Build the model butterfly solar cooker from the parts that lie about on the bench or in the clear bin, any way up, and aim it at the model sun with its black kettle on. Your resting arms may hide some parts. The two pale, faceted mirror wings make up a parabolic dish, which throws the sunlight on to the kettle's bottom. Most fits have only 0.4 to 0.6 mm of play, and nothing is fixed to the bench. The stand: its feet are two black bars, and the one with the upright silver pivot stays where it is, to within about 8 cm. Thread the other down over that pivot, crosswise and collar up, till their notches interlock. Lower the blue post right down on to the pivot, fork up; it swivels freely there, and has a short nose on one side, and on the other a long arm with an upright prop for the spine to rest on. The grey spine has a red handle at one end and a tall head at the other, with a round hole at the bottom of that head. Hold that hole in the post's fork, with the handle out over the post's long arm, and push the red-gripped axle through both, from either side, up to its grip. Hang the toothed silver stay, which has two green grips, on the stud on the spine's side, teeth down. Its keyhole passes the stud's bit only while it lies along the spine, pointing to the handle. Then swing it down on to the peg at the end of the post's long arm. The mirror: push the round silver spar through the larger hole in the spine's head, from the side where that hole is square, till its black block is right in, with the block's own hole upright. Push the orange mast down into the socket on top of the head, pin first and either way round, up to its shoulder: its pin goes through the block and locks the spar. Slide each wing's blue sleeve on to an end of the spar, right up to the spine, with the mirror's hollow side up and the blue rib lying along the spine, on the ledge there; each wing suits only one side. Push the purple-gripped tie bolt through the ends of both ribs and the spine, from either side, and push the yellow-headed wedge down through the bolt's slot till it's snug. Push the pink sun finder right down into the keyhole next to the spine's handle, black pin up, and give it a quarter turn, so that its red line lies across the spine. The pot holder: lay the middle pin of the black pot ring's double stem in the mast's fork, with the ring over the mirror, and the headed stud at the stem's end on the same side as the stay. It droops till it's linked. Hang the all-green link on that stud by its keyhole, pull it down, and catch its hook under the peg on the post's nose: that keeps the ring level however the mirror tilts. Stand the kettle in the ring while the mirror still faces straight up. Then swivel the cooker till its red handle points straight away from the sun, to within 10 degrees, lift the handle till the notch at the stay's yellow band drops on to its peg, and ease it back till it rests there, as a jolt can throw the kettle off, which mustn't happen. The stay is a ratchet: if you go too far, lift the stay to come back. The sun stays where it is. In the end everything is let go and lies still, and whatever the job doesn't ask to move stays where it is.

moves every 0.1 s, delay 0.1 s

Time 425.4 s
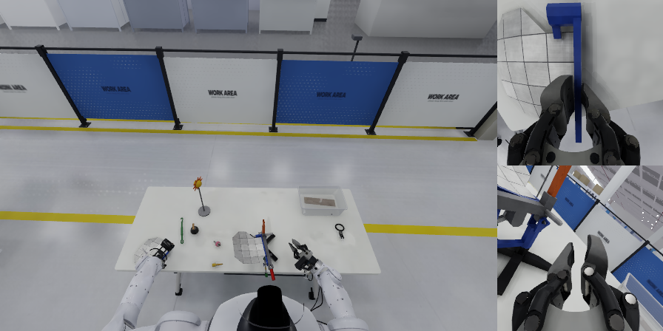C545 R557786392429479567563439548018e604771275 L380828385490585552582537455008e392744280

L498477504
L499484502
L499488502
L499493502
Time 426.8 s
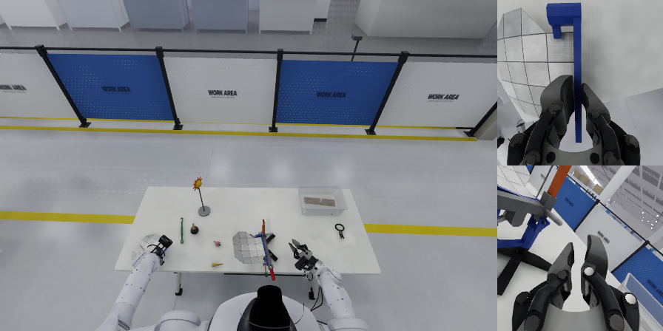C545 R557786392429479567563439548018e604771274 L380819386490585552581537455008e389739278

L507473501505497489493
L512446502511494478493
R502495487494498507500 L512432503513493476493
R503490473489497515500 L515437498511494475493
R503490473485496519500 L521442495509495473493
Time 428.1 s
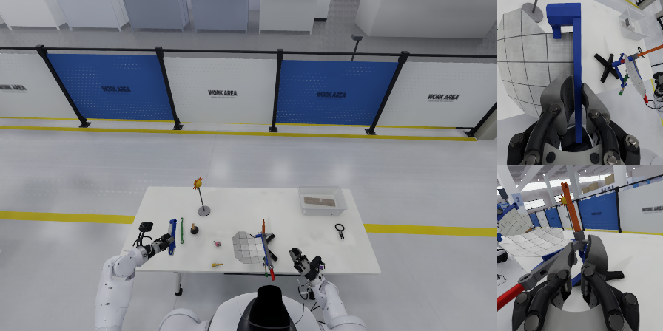C545 R556778377439466572566528569018e598772256 L416756382556543571575438478008e392740261

R487496490484492522500 L556461491493503472493
R486495491484492523500 L559466491490504472493
R488494493484493524500 L560469491489505473493
R487494494484493524500e514493500 L561472491487507474493
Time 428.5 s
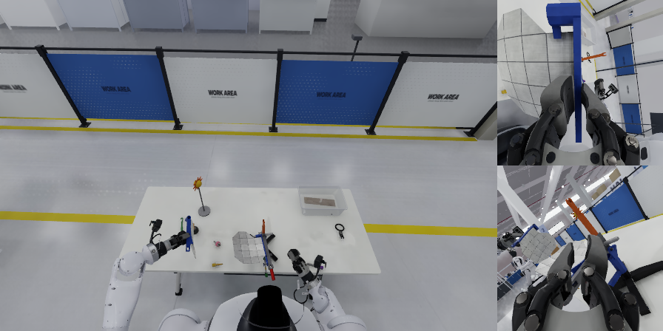C545 R553775374446462575543564563018e602769254 L439741378572526564543411488008e394744262

R487495494484492523500e515493502 L562474492486508475493e509518519
R485495495485491523500 L561478493485510476493e510519524
R486493496485492524500 L561478494485511476493
R486493498485492524500 L558483496483512478493
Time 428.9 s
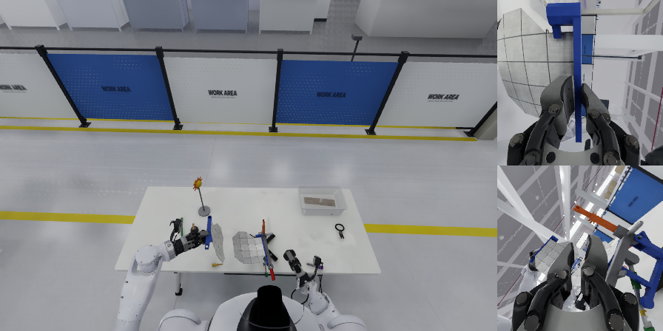C545 R549773373452461579509587549018e606767254 L463731374585511551509401508008e397750270

R486493498486492524500 L557485496483514479493
R486493499486492524500 L555488499483515482493
R487494500486492524500 L554491502482516483493
R488493501488492522500 L556494508487513487493
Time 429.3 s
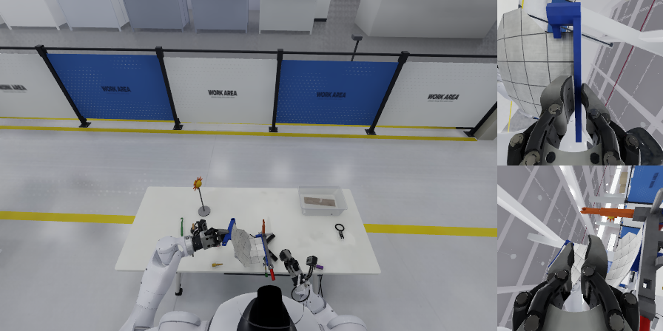C545 R545770373459462583471592528018e607767256 L485727373595498533486407535008e403757283

R488494502489493520500 L557498514491509491493
R489494503491494516500e491505500 L549504524496506495493
R489493504493496513500e489505500 L541509532499503497493e523501539
R492492507496498509500 L524510530e513496530
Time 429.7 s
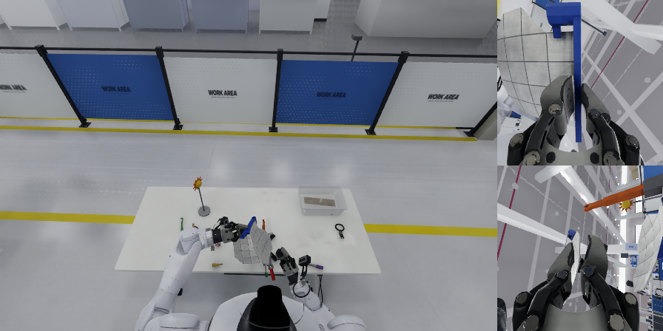C545 R540768375461463584446583511018e606768257 L505728380597492523482414547008e414762298

R490491508498498505500 L512509522
R491493507 L504504512
R493494506 L503500504
R496497504 L502498500
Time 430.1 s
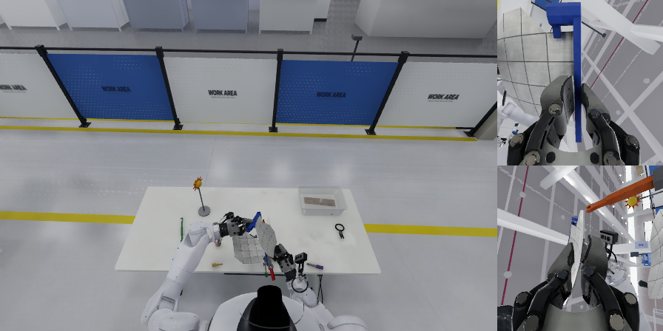C545 R538765378462463585440579508018e604770259 L510732388597492523482414547008e417761306

R498499501 L502499499
L502499499
L502499499
hold
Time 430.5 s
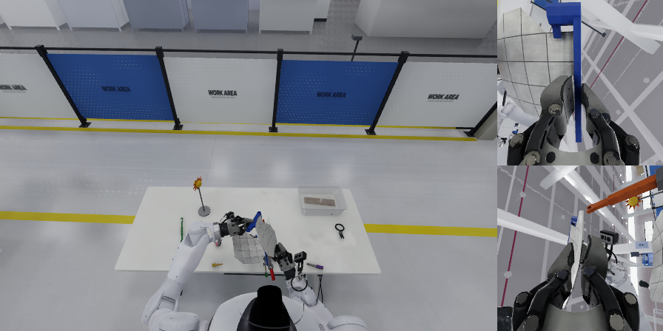C545 R537764378462463585440579508018e603770260 L510731388597492523481414547008e417761306

hold
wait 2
R497498508
R495495514
R496494513
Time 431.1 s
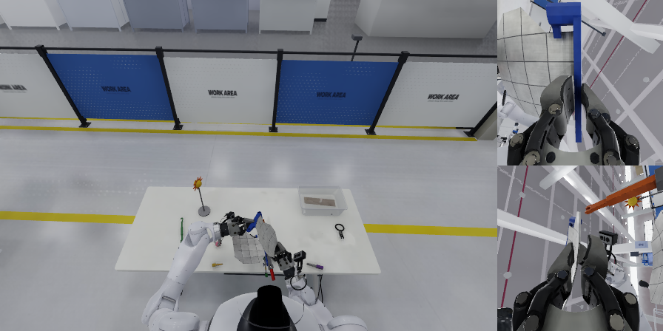C545 R536764380462463585440579508018e603771261 L510731388597491522481414547008e418761306

R496496510
R496497509
R497497509
R498498507
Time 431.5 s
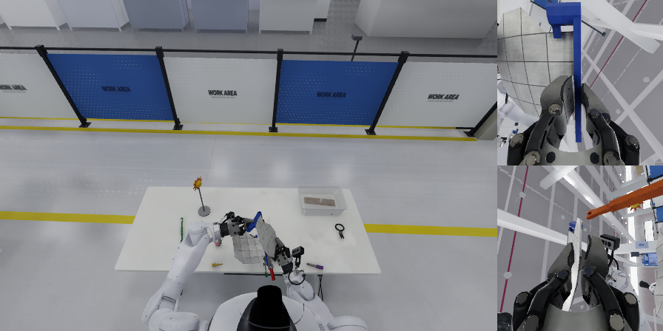C545 R535762384462463585440579508018e601772264 L510731388597491522481414547008e418761306

R498498506
R497498506
R498498506
R498499504
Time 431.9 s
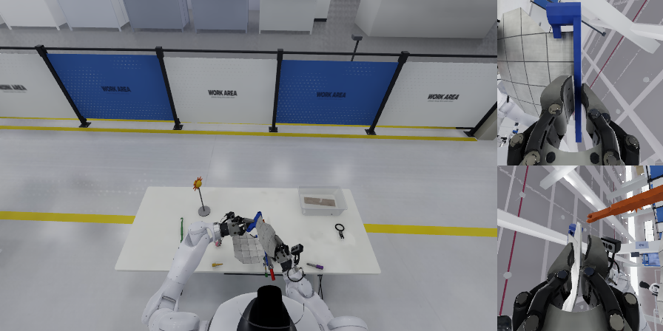C545 R534761387462463585440579508018e600773266 L510731388597491522481414547008e418761306

R499499503
R499500502499500499482
R500500501499500499482
R500499500500500500492
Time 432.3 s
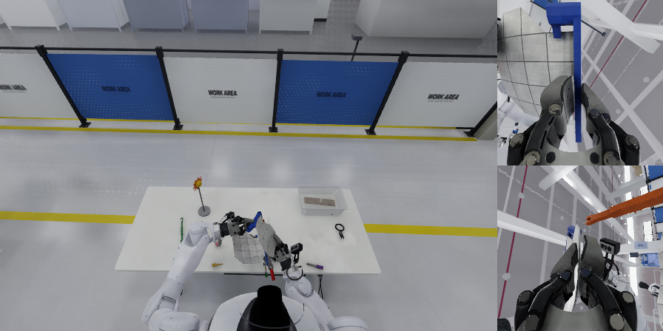C545 R533761388462464585440580507006e599773267 L510731388597491522481414547008e418761306

hold
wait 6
L500500500500500500514
L500500500500500500510
L500500500500500500508
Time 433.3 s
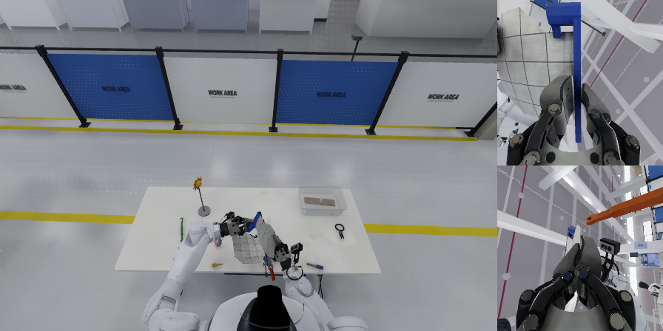C545 R533761388462464585440580507002e599773267 L510731387597491522481414547013e418761306

hold
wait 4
L494505504
L490508506
L488511508
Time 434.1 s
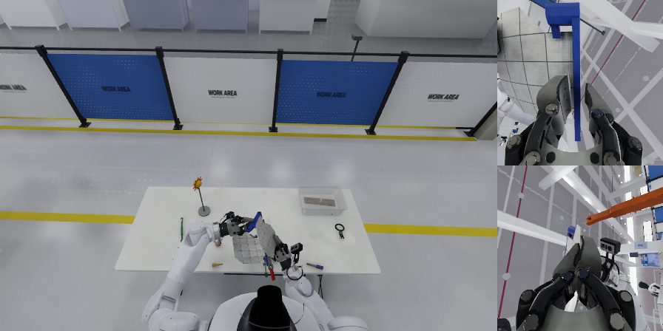C545 R533761388462464585440580507002e599773267 L509732388597490522481414547017e417761306

L493507504
L494506504
L494506503
L494507504
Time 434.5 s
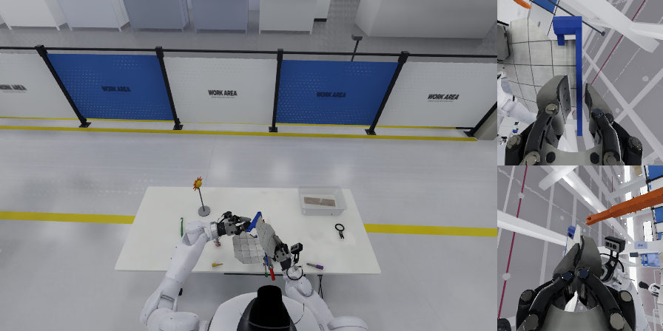C545 R533761388462464585440580507002e599773267 L506734390597490522481414547017e416760306

L494507504
L495506503
L495506503
L495505503
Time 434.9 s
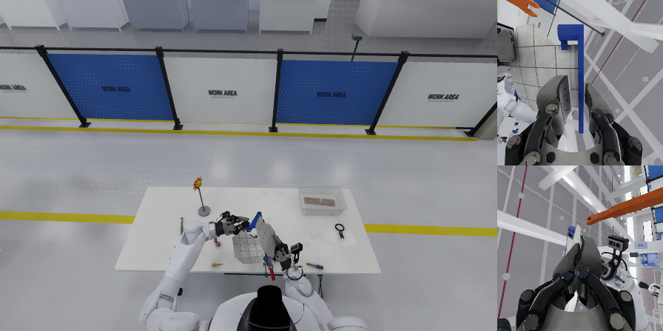C545 R533761388462464585440580507002e599773267 L504736391597490522481414547017e416759306

L497504502
L499503501
L499502500
L499502500
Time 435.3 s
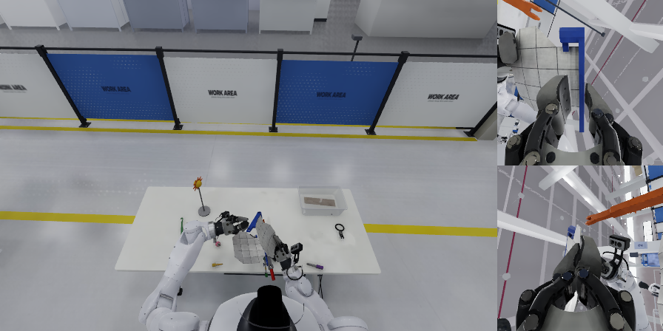C545 R533761388462464585440580507002e602771267 L504736392597491522481414547017e415759306

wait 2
R514487497500494488499 L497503499509498509500
R528476494500489477499 L496505498518497517500
R542467503503489472499 L494502497522498520500
R539470509503488472499 L494503496522499520500
R542476521504488472499 L494503496522500520500
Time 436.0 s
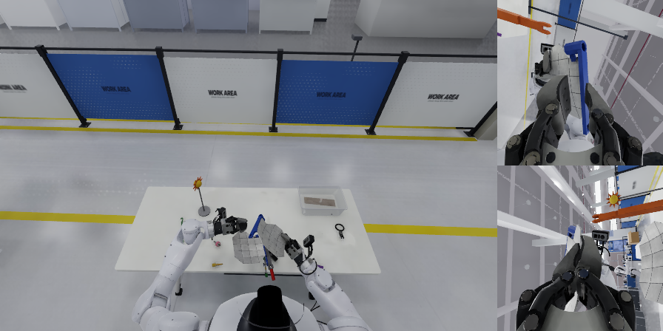C545 R544755387440481578468595499002e620761270 L502739392596507526501403524017e409754307

R543481529506488473499 L494503495521502521500
R544493538506488473499e516475538 L493503495521503521500
R542500543506488473499 L493503496522504520500
R538509543506487474499 L493504495521506521500
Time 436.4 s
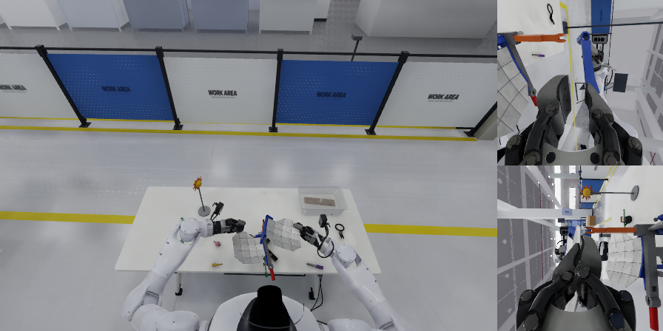C545 R559750397422504563507600503002e632747282 L499741391592526529529405492017e402747308

R534515541505486475499 L493504495520507521500
R525524534504485476499 L493503496520508521500e493484506
R519528528504484477499 L493504496519508521500
R510536516502485480499 L494502496518510521500
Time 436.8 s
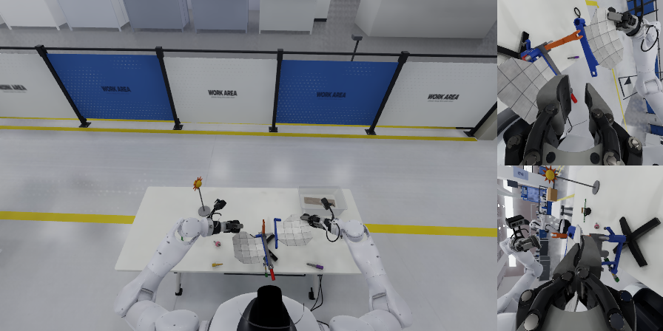C545 R570759410416531545541590516002e629742302 L495744389584544530553424462017e398739310

R505541509501488483499 L494502496518511521500
R496537500500492489499 L495501497516511520500
R491530496499496494499 L496502497514511519500
R491517496499498498499 L498500498510508514500
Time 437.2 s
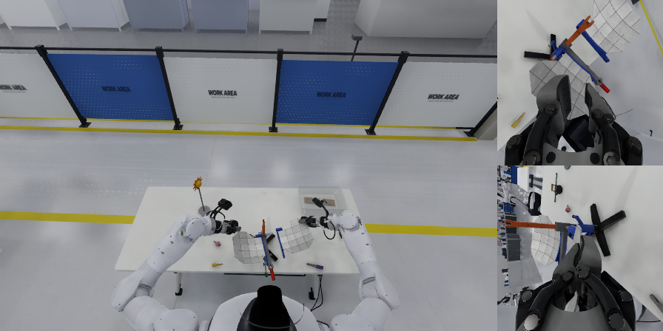C545 R570774412418548532556579525002e623740313 L492746388573560531564454438017e397734313

R493508497 L499499498507506509500
R497501500 L500499499504503505500
hold
hold
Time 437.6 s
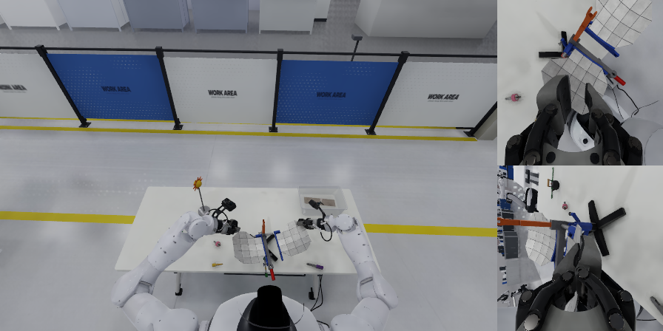C545 R567777412418549530556579525002e622741314 L491746388568566532564467431017e397731316

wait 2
R497501499
R495501498
R495501498500501499499
R496501499
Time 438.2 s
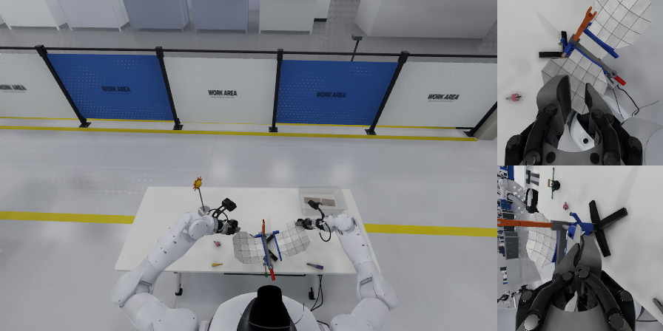C545 R566777411418549531557579525002e622741313 L492746388568566532564468430017e397731316

R495501498
R495501498
R495501498
R494501499
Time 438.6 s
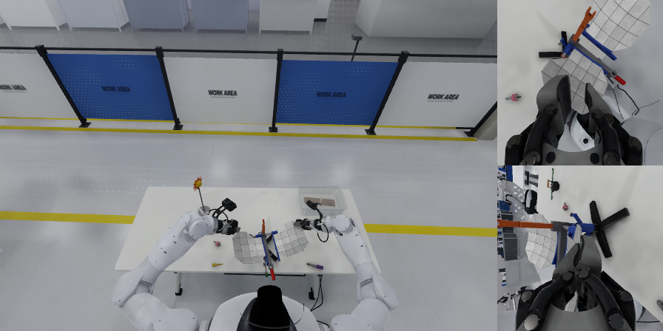C545 R564777411419549531557578524002e622742313 L492746388568566532564468430017e397731316

R495501499
R494501499
R493501498
R494501498
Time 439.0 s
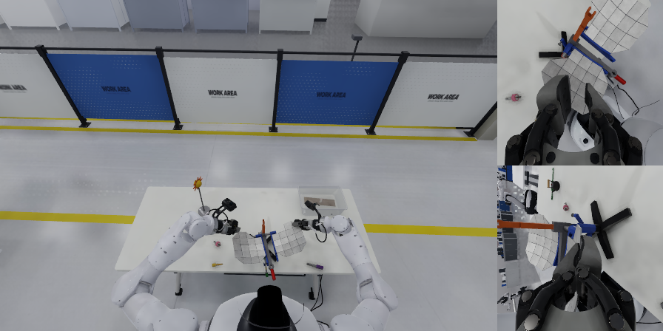C545 R562777411419550532557578524002e622742312 L492746388568566532564468430017e397731316

R494501498
R493501499
R494501499
R493502498
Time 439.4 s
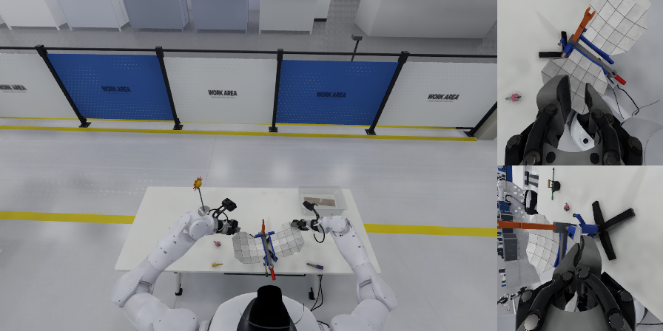C545 R559778410419550532557578524003e622743312 L492746388568566532564468430017e397731316

R493502498
R493502498
R493502498
R493502498
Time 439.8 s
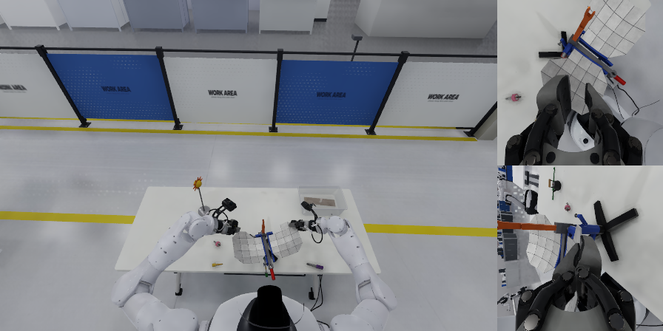C545 R557778410419549532557578524003e621743312 L492746388568566532564468430017e397731316

R494502498
R495501499
R495501499
R497501499
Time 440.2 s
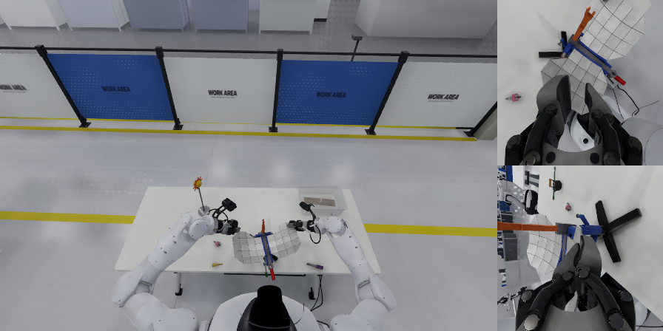C545 R555778410419549532557578524003e621744312 L492746388568566532564468430017e397731316

hold
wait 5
R499501499499500500514
R499501499500500500510
R499500499500499501507
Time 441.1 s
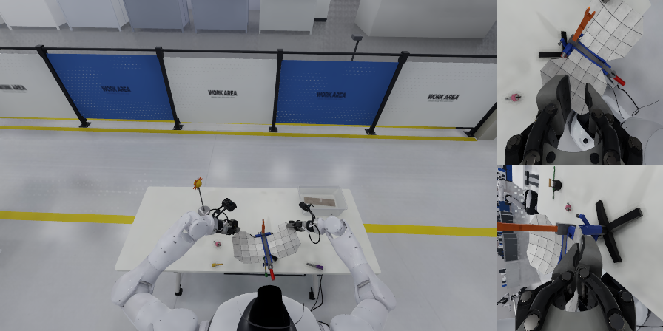C545 R554778409419550531557578524008e621744312 L492746388568566532564468430017e397731316

hold
R501499502
R501499501
hold
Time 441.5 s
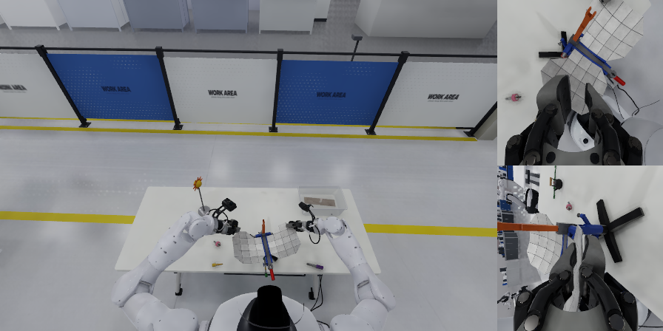C545 R554778409419549531557579524012e621744312 L492746388568566532564468430017e397731316

hold
R508495506
R514491511
R516488514
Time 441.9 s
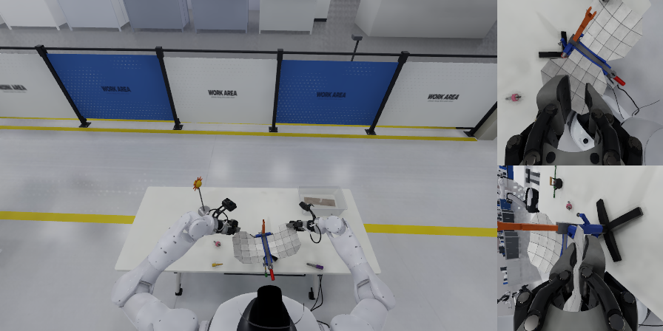C545 R556778410418549530557579524012e621743313 L492746388568566532564468430017e397731316

R514489513
R518500515501500492513
R522509518502499484513
R526516517503496479509
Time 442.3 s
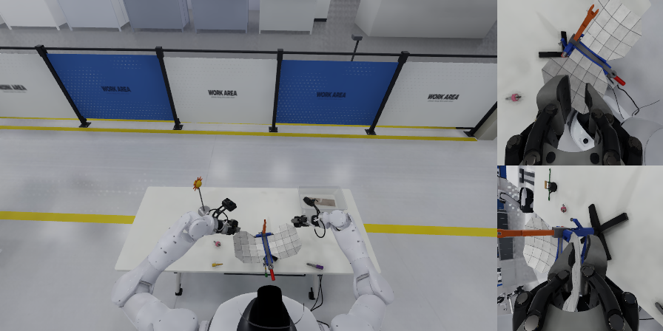C545 R563776415422555530562574525019e619739318 L492746388568566532564468430017e397731316

R529519514504494477500
R535521507506491477500
R539521501508488477500
R543521489508485478500
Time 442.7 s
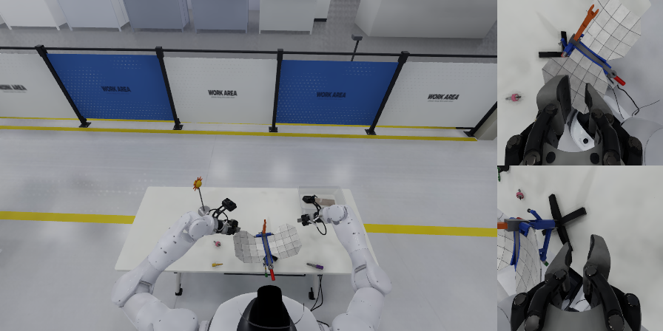C545 R575784419441575528579548538024e618734322 L492746388568566532564468430017e397731316

R543518479508482480500
R538518465508479483500
R532520456508478484500
R523526449507477485500
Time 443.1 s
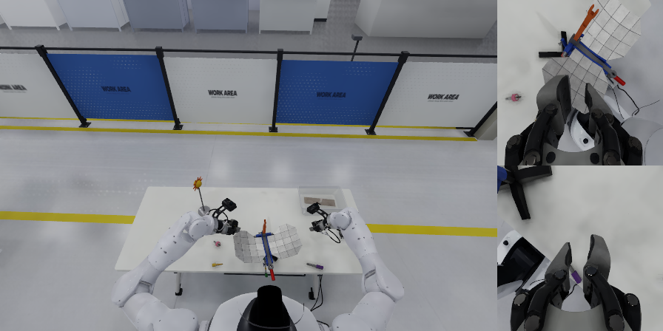C545 R592791409456587524575520563024e626731315 L492746388568566532564468430017e397731316

R512529447505476486500
R501537448502476487500
R493542452500477487500
R486545461498479488500
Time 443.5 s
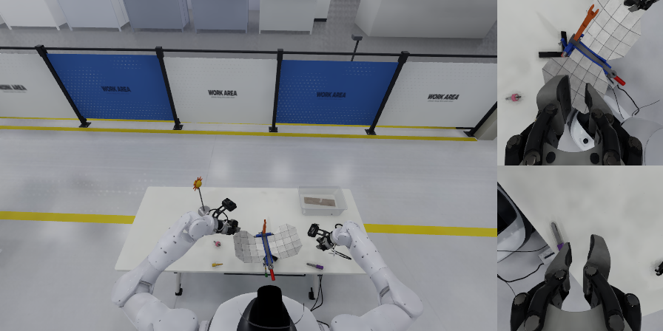C545 R597804390468593518552501585024e634731303 L492746388568566532564468430017e397731316

R482544468496482488500
R483533479496487491500
R487524486496491494500
R496511495498496497500
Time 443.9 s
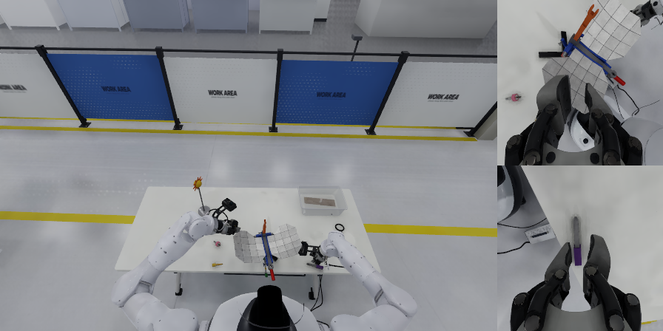C545 R591819379479598508531499595024e632735303 L492746388568566532564468430017e397731316

R500505498
R502501500
hold
hold
